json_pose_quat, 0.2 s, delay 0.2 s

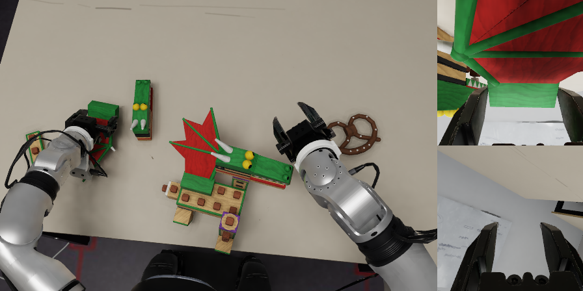R 363 -121 281, 78 29 -55, -53 77 -35, 40. L 412 258 62, 74 -10 -67, 13 99 0, 62. Camera 99 -30 919, 30 3 -95, 9 -100 0
{"right": {"position": [0.363, -0.121, 0.281], "rotation": [0.475, -0.337, 0.813, -0.016], "gripper": 0.040}, "left": {"position": [0.412, 0.258, 0.062], "rotation": [0.405, 0.061, 0.912, -0.025], "gripper": 0.062}}

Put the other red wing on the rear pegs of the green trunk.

{"right": {"rotation": [0.475, -0.337, 0.813, -0.017]}, "left": {"position": [0.346, 0.244, 0.123], "rotation": [0.372, 0.023, 0.927, 0.040], "gripper": 0.021}}
